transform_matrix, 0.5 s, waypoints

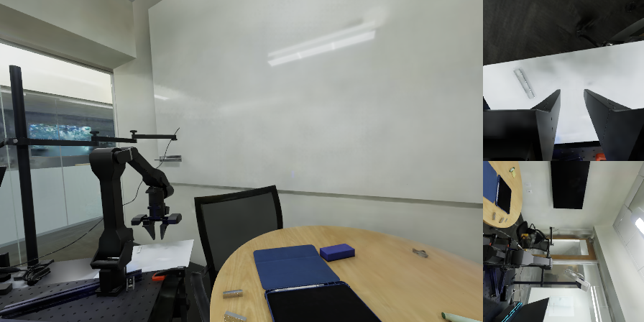R 1 241 84, -1 -3 -100, 99 11 -1, 29. Camera 433 -491 436, -10 99 -7, 99 10 -4
matrix: -0.109 0.994 -0.010 0.001 0.994 0.108 -0.029 0.241 -0.028 -0.013 -1.000 0.084; gripper: 0.029

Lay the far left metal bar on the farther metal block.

matrix: -0.420 0.908 -0.001 -0.075 0.907 0.420 -0.031 0.226 -0.028 -0.014 -1.000 0.061
